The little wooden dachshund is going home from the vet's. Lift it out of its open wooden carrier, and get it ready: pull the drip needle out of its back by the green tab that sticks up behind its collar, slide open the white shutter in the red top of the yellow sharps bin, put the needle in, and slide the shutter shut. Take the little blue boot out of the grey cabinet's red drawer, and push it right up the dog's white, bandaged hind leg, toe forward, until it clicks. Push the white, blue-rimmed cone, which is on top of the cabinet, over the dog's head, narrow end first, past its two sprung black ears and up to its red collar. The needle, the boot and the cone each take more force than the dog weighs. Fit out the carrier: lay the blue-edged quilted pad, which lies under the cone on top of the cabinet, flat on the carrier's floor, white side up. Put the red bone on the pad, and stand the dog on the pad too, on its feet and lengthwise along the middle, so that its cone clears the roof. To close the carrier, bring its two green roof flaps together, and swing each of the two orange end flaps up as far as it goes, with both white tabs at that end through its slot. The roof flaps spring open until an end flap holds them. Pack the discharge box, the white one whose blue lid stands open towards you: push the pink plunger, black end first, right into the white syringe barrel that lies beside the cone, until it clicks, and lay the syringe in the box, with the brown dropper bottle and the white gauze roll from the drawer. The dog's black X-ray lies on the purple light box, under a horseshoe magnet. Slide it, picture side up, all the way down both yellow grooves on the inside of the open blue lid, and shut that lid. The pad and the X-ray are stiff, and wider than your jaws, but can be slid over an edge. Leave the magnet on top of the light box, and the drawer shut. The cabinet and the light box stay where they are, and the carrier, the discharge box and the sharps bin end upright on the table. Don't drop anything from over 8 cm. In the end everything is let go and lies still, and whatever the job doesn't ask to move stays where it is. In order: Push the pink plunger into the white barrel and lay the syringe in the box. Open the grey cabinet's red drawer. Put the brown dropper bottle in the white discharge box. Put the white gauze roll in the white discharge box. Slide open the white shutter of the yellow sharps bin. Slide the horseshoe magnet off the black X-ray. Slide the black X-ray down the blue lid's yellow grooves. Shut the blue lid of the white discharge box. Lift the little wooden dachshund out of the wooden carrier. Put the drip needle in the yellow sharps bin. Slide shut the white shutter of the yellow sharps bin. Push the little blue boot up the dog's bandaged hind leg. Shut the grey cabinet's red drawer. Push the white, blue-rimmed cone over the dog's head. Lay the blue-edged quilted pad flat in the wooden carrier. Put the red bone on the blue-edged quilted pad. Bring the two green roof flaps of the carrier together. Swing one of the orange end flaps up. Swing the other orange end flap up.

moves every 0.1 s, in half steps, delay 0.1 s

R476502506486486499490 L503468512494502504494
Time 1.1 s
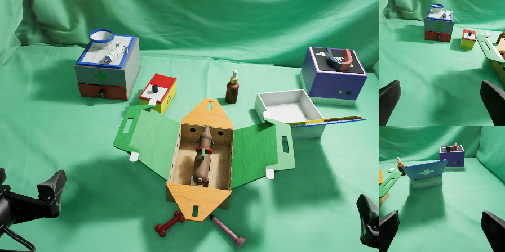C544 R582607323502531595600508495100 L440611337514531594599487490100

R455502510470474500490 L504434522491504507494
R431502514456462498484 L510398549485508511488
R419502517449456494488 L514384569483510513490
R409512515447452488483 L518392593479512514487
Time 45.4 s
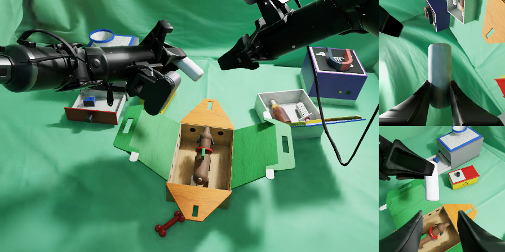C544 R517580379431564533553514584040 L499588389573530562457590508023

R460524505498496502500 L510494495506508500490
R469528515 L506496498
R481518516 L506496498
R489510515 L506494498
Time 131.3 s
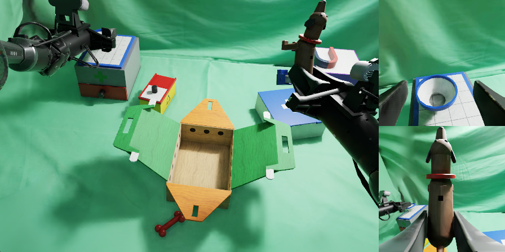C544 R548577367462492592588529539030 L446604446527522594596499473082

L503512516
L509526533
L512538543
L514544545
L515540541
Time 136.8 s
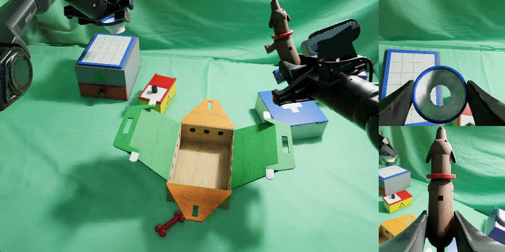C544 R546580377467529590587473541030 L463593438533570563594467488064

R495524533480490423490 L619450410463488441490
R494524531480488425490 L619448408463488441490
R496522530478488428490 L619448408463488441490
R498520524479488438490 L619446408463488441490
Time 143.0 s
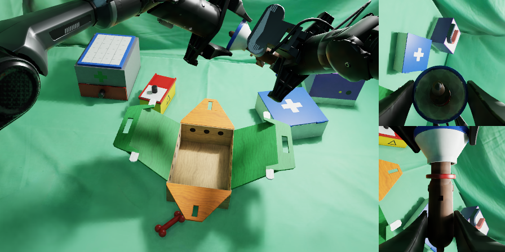C544 R545584386486561578551436558030 L527580398573554541544416532064

L523510488
L514506495
L510506495
L506504496
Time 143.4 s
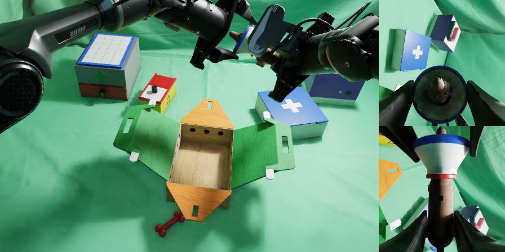C544 R545585386487561578551436558030 L529580397573554542544416531064

L502504498
L502504498
L502504498
L502504498
L502504498
L502504498
L502504498
L502504498
L502504498
L502502498
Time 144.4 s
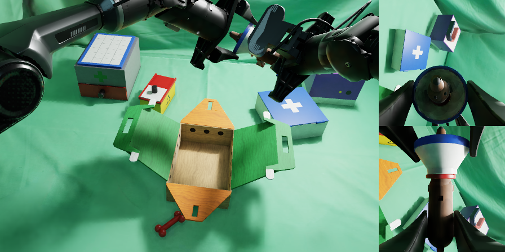C544 R545585386487561578551436558030 L529581397573554542544416531064

L502502496
L502502496
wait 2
L502502498500502500523
L502502498500502500523
L502502498500502500519
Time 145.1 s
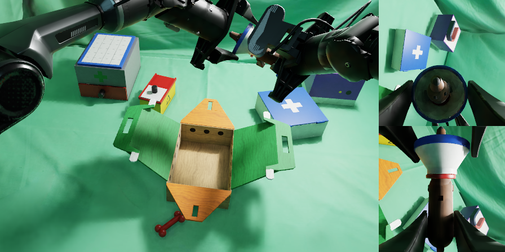C544 R544585385486561578550436558030 L530581396574554541544416532083

R504500502 L496498502
R506500502 L494496504
R506500502 L494496504
R506500502 L494496504
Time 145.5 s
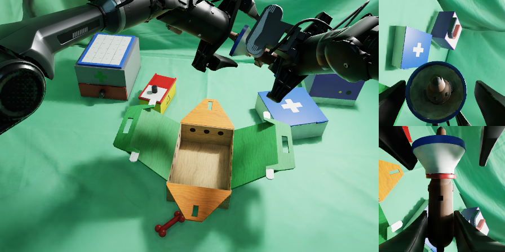C544 R544584385486560578550436558030 L530582396574554540545416531085

R504500502 L473480494
L454466482
L431464488505500508500
L414470499509500515500
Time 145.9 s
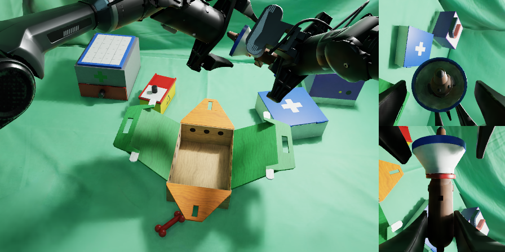C544 R544584385486560578550436558030 L525579394573555540545416531085

L404502534517504533500
L399532562522506548500
R519508482491514513490 L396550581527508556496
R533514463482528526490 L395556589527508560500
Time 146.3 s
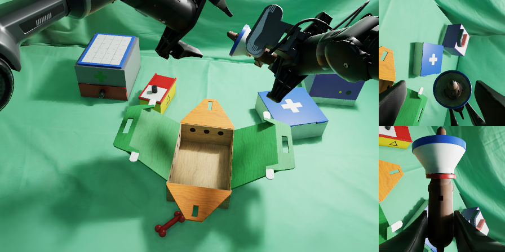C544 R544584385486560578551437558030 L510581401562564544562425521084

R549522442473542538490 L397558591527508560495
R558528427466548545490 L397554591527508560500
R562530423464552547490 L397552591529508558500
R562532421464552549490 L397550591529508558500
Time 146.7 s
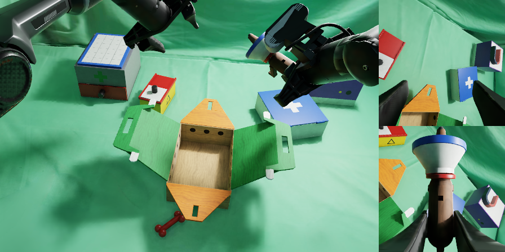C544 R552587376490569572576459550030 L493591415543575551584446509080

R560532419464552549490 L395550593529508558495
R558532419464552549490 L395546597531506558495
R548528428469546543490 L396542599533506558495
R539524437473538536490 L396538601533506558500
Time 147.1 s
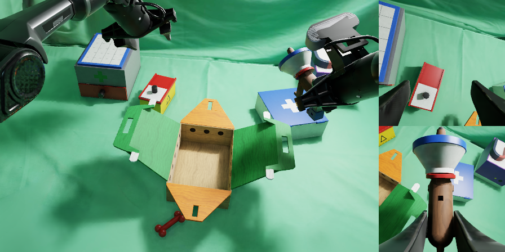C544 R562591365490578562595489529030 L478601428522578559597474498075

R523518458482524524490 L400534598533508558500
R510512475489512513490 L401532594533508556500
R501508484494504504490 L418524579528506546500
R499506488 L435514565523506536500
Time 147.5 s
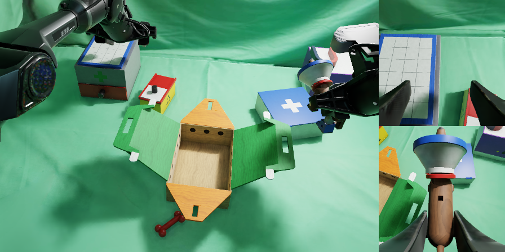C544 R565592361489581558598500519030 L462610442502573569600505492074

R499508488 L461500543518504521500
R499508488 L482488526513502511500
R499506490 L493482515510500503500
R500502494 L497484510508500501500
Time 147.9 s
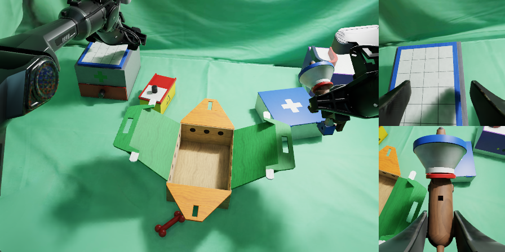C544 R565593360489581557598501518030 L457612446497570572599514490074

L499486510506500502500
L499486510
L499488508
L498492504
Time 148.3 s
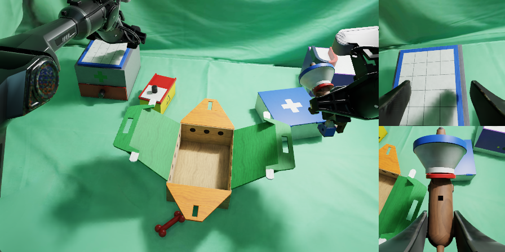C544 R565593359489582557598501518030 L457610447497568573598515490074

hold
hold
hold
hold
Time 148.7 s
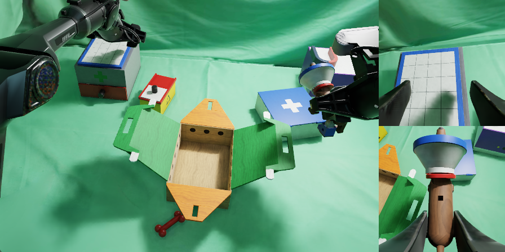C544 R565593359489582557598501518030 L457610447497568574598515491074

L502516502
L502532502
L500542500
L494546498
L492542499
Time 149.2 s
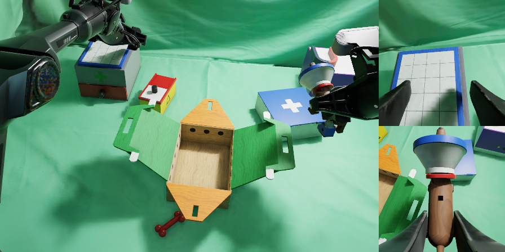C544 R565593359489582557598501518030 L457614447497567574598515491074

L490536499
L492526499
L494518496
L484512497
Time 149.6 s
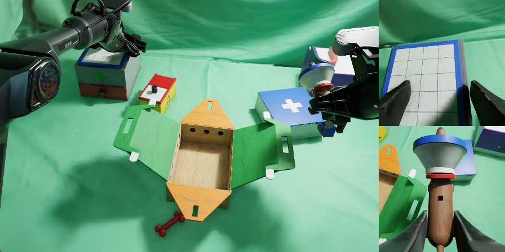C544 R565593359489582557598501518030 L457617448497567574598515491074

L470510498
L462508499
L458506499
L458506499
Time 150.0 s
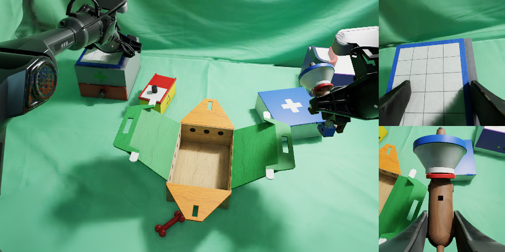C544 R565593359489582557598501518030 L453618449497566575598515491074

L456506498
L458506497
L460504497
L475496494
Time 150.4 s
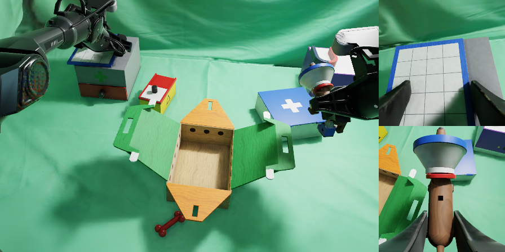C544 R565593359489582557598501518030 L446618449497566575598515491074

L489486493
L497488492
L497492492
L498492494
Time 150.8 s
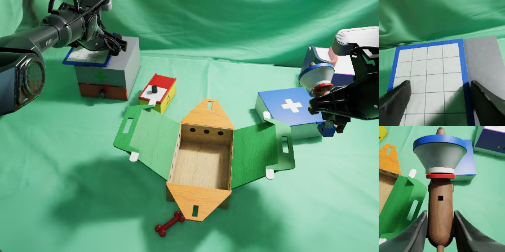C544 R565593359489582557598501518030 L445617449496567574598515491074

L498492494
L498492494
L498494494
L498494496
L500496496
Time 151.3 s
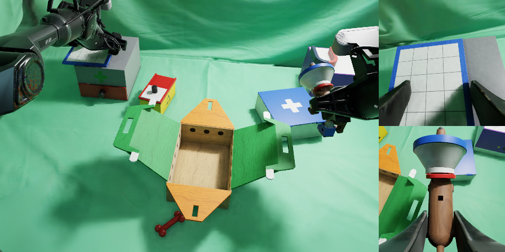C544 R565593359489582557598501518030 L445617449497567574598515491074

hold
hold
hold
L500504500
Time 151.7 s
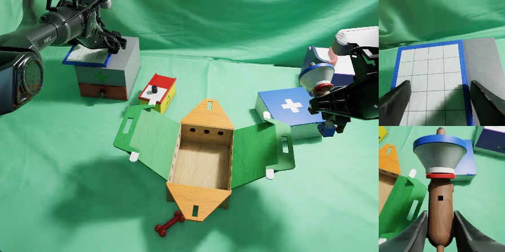C544 R565593359489582557598501518030 L445616448497567574598515491074

L500504500
L500504500
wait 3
L498478496502506504495
L497452490505510510495
L496448478514526523493
L492454471521538534495
L489474465528544544493
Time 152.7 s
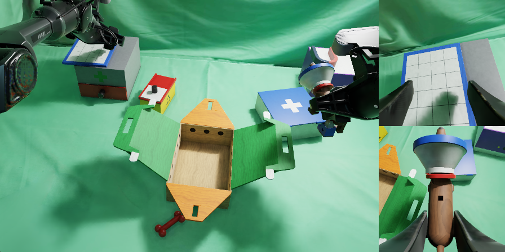C544 R565593359489582557598501518030 L444609445499564577595525480065

L489484465534546547495
L485488463536542547493
L481486461538540551495
L477486458538536551493
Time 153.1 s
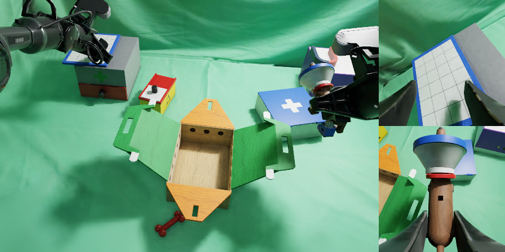C544 R565593359489582557598501518030 L441609438505552586578551465057

L474488454538532551495
L468494452540526553492
L464498453543522555494
L463510459543520559492
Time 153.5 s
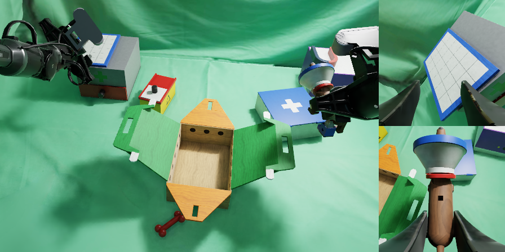C544 R565593359489582557598501518030 L436610430507536593552578466048

L463516465543518561494
L466528475541514561491
L468544482539512561494
L477544494532510554494
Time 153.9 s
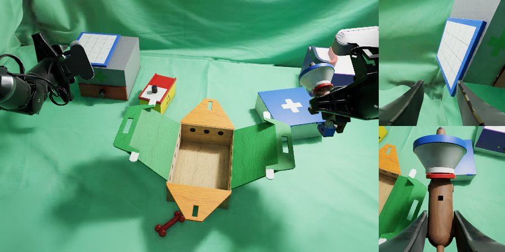C544 R565593359489582557598501518030 L429614426507517598520596482038

L484538503528506544500
L496520504518506527500
L502506502511504513500
L506496500506504504500
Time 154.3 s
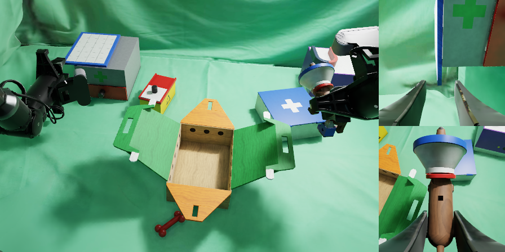C544 R565593359489582557598501518030 L426620426506509599501600491035

L506496502506504500500
L508498519
L509500537
L510500543
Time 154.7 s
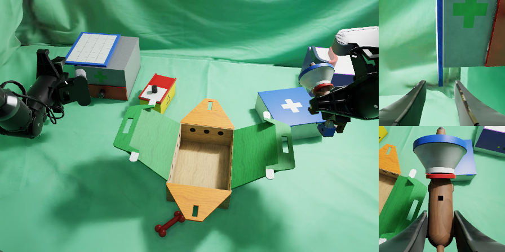C544 R565593359489582557598501518030 L426619428507506600500600494035

L507504540
L510508523
L513510511
L512508503
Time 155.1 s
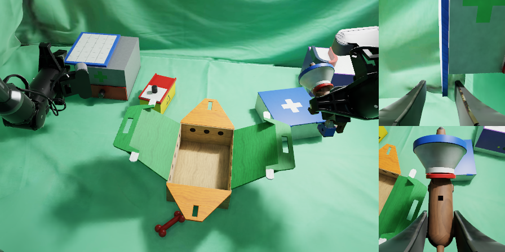C544 R565593359489582557598501518030 L425618433507505600500600495035

L512508503
L512506503
L512506501
L510506501
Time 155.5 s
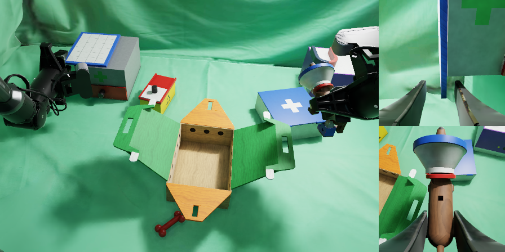C544 R565593359489582557598501518030 L426619433507506600500600494035

L506504500
L502504500
hold
hold
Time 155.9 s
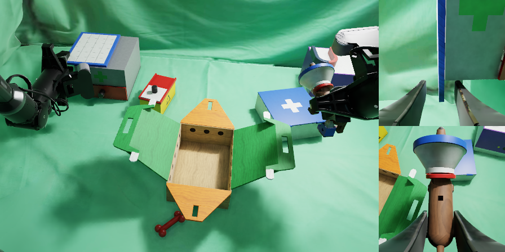C544 R565593359489582557598501518030 L427620433508506600501600494035

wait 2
L500498500500500502465
L500498500500500502465
L500498500500500502480
L500500500500500500495
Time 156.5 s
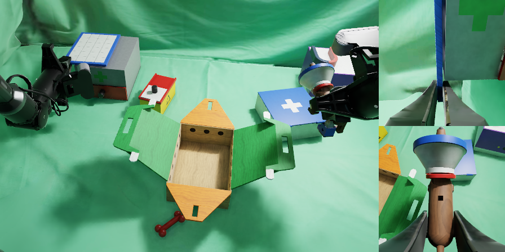C544 R565593359489582557598501518030 L427619433508506600501600494006

L500502500498500500495
L500502500498500500495
L498474496
L496446494
L521438468488506495495
L547444442477512488495
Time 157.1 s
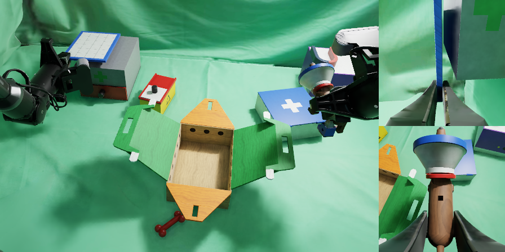C544 R565593359489582557598501518030 L427614432508509599500600491006

L580454417471516484495
L599462406468518482495
L606466401469518484495
L606468399467516485495
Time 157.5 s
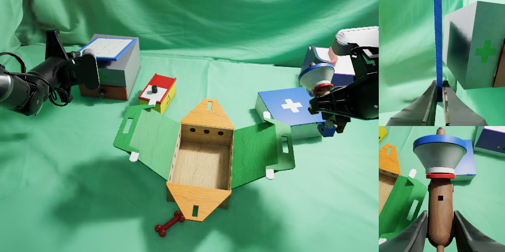C544 R565593359489582557598501518030 L442608418519526595505596472006

L604466399465512489495
L602466399463508489495
L589468411465502493495
L574474422469498494495
